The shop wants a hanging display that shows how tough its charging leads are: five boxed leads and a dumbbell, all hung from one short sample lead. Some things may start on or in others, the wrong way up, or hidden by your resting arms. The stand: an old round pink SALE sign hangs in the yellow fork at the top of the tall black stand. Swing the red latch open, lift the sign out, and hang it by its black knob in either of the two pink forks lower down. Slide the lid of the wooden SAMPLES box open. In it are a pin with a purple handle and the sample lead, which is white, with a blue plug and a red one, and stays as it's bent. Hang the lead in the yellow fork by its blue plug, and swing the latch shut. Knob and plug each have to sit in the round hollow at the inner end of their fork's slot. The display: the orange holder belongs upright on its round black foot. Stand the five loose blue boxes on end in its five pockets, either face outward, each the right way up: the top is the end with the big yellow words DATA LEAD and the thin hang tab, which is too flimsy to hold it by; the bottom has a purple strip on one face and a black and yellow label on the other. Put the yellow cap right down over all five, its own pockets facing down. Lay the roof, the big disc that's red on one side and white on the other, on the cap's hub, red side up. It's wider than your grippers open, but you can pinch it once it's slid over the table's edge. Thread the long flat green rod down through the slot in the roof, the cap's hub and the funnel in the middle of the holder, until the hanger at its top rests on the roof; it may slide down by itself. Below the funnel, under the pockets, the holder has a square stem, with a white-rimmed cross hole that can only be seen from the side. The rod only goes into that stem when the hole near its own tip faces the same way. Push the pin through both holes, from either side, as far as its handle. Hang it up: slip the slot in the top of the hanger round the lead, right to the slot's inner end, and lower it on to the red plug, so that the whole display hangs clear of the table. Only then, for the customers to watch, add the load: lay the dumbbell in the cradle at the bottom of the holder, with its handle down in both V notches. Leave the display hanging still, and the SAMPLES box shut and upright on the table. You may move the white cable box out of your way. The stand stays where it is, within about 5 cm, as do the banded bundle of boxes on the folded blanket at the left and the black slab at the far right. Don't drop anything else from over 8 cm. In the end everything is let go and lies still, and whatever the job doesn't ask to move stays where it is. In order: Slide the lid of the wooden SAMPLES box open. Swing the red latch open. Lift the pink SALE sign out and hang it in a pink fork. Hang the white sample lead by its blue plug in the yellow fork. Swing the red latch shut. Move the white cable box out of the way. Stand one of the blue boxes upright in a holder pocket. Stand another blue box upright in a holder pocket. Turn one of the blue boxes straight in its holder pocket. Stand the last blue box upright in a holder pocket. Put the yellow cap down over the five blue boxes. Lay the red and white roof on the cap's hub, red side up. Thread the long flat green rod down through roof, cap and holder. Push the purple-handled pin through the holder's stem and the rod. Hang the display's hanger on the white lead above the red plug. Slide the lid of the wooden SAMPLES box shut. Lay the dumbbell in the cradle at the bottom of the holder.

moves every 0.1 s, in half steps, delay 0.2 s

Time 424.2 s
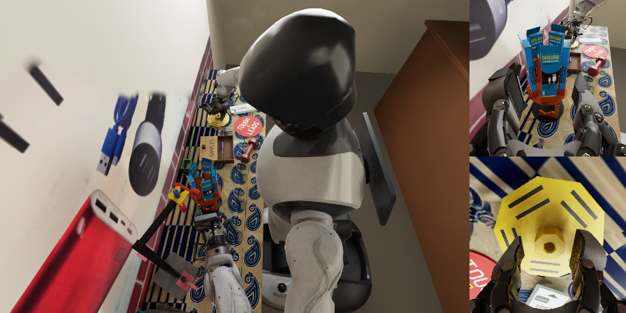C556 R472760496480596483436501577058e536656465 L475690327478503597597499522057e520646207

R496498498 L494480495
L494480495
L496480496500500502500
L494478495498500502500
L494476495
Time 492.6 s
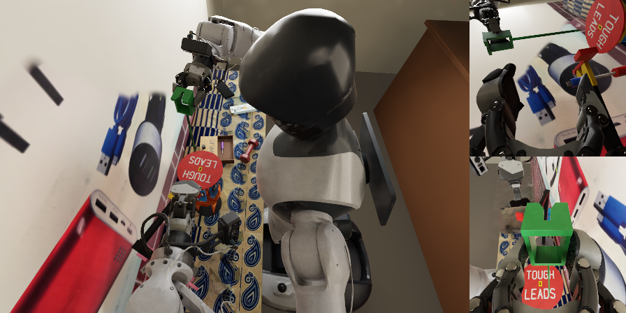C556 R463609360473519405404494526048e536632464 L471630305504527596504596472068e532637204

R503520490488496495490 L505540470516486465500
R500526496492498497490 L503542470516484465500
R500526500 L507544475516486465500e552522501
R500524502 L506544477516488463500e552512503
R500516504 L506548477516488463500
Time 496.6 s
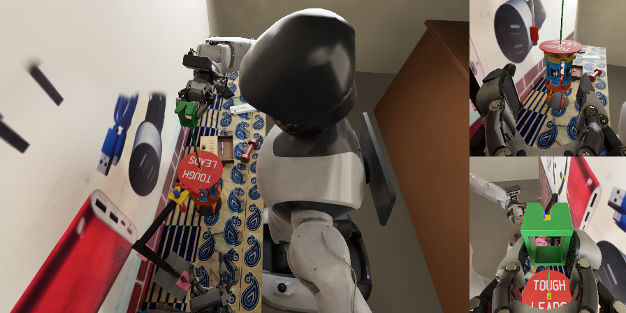C556 R464618358477511403403500523048e538636465 L477671280472485595596500528068e559638205

R500508500
hold
hold
hold
hold
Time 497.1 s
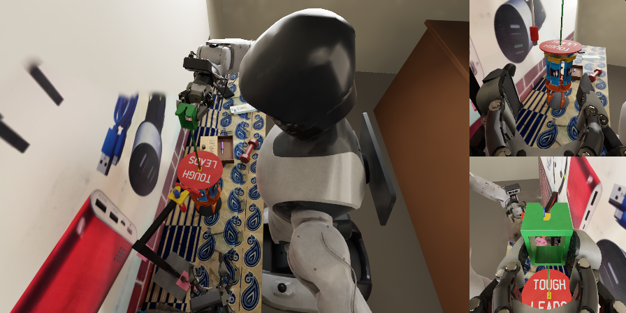C556 R464620358477511403403500523048e538637466 L477671280472485595596500528068e559638205

R500504500
R500508500
R500518500
R500526500
R500538500
R500544500
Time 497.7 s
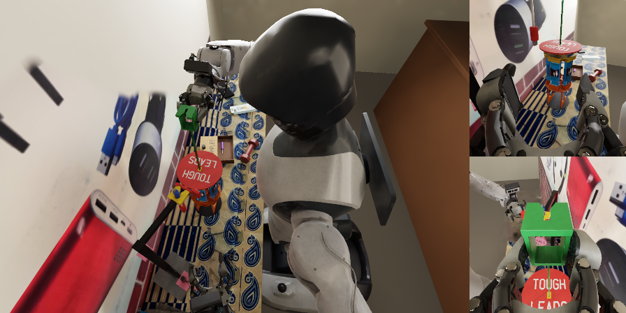C556 R464623358477511403403499523048e539638466 L477671280472485595596500528068e559638205

R500556500
R500562502500496498500
R502568502500494498500
R498570502500494498500
R498572500
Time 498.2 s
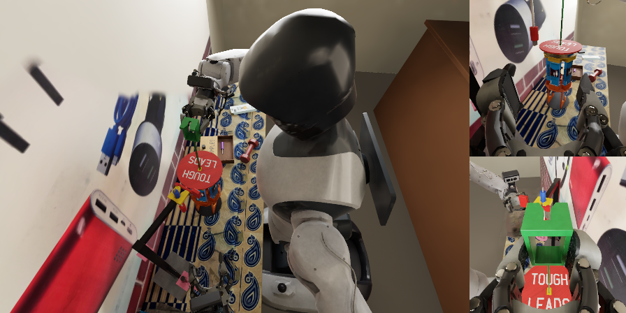C556 R465636357480511403402499520048e540641466 L477671280472485595596500528068e559638205

R498572500
R500570500
R500568500
R500560500
R500552500e498522500
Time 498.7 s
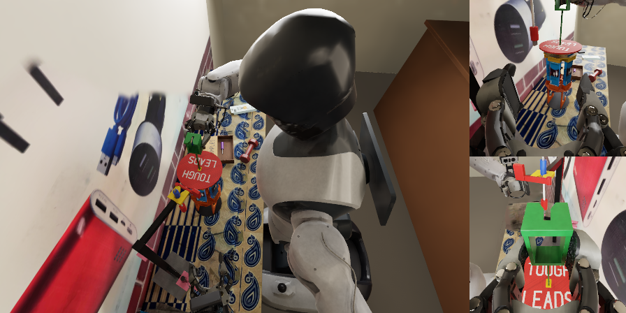C556 R464653357481511402402498519048e540644466 L477671280472485595596500528068e559638205

R500540502e498520500
R498530502
R498522502
R498518500
R498520500
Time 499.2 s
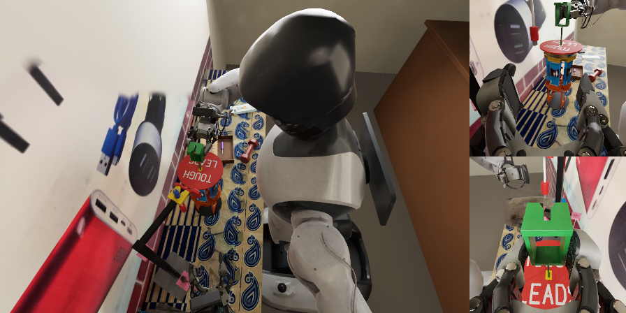C556 R465663358481512402402499519048e540647466 L477671280472485595596500528068e559638205

R496520500
R496520500
R498520500
R498524500
R498528500
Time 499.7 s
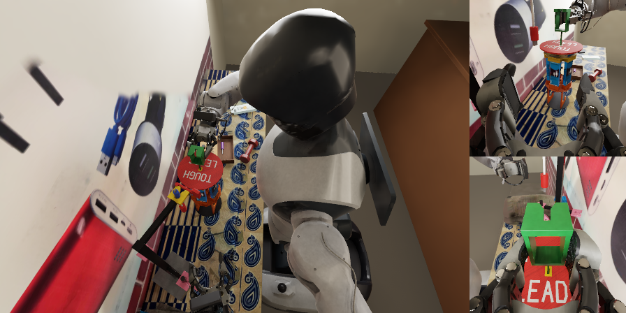C556 R465667358481511402402499519048e540648466 L477671280472485595596500528068e559638205

R498532500
R496532500
R496524500
R498520500
R498518500
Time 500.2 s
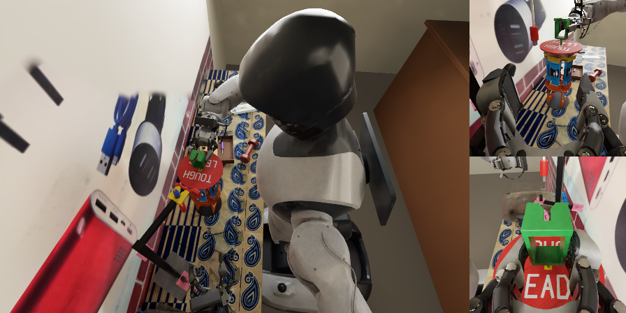C556 R465674358481512402402499519048e539649466 L477671280472485595596500528068e559638205

R498518500
R498514500
R498514498
R496516498
R498512500
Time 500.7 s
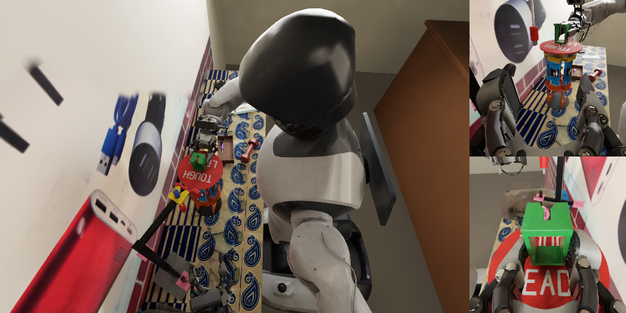C556 R465678358481511402402499519048e538650466 L477671280472485595596500528068e559638205

R498508500
R498506500
R498504500
hold
hold
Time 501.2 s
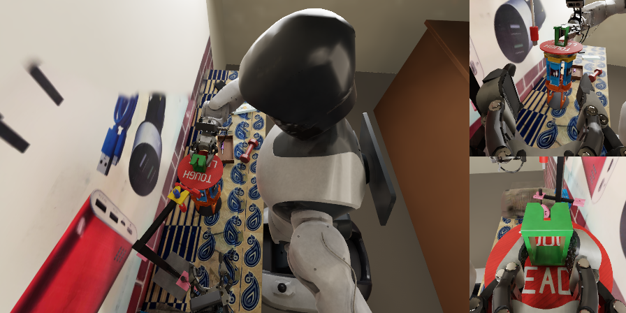C556 R465679358481511402402500519048e537651466 L477671280472485595596500528068e559638205

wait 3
R498502500500500500517
R498502500500500500517
R501500506500500500513
R503498512
R505496529
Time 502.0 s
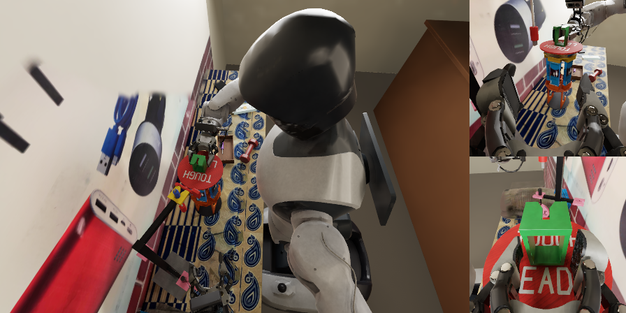C556 R464680358481511402402499519063e538650466 L477671280472485595596500528068e559638205

R508494543
R505490551
R505488551
R507484545500504502500
R512482541500508504500
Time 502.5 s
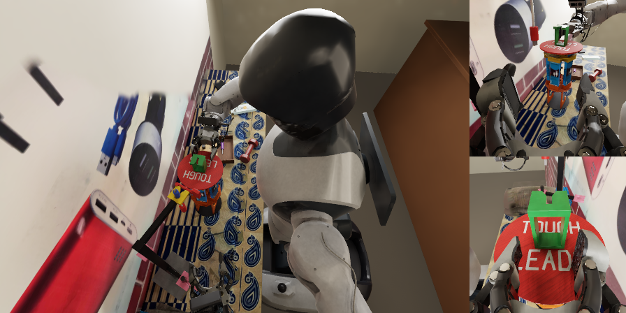C556 R467679366482512402402500518064e545650467 L477671280472485595596500528068e559638205

R523490551505510509500
R530500563509510513500
R523514569513508513500
R519528568517506514500
R516532564517504512500
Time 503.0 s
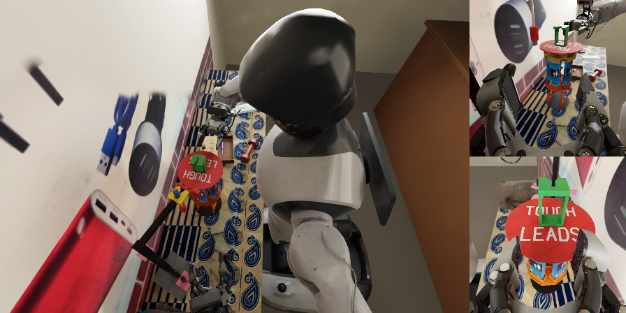C556 R472679380475516404403491524064e558648467 L477671280472485595596500528068e559638205

R512538562515502510500
R508544559513500509500
R506550559513500509500
R504532537509500507500
R505534535510500505500e500488500
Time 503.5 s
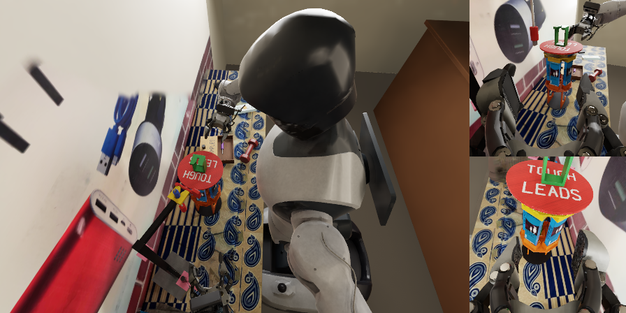C556 R475689394473526407405478521064e566647466 L477671280472485595596500528068e559638205

R506546541511498507500e496486502
R507560551514498505500
R505538533508498501500
R505536533510498501500
R508548539516498502500
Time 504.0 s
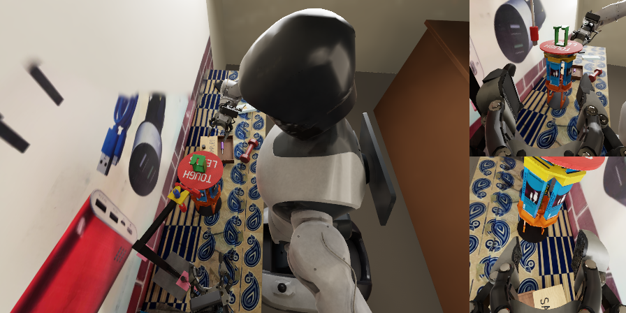C556 R476700404472533410406471518064e566646466 L477671280472485595596500528068e559638205

R509558549518500502500
R507534531510500501500
R509536531512500499500
R512546537516498500500
R513558548518500498500
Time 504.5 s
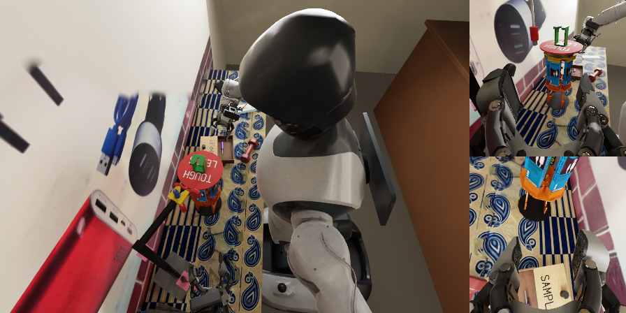C556 R478710412473544414406467512064e566646466 L477671280472485595596500528068e559638205

R509536531512500497500
R509536529510500499500
R510546539514500499500
R513558548517500496500
R507536529510500497500
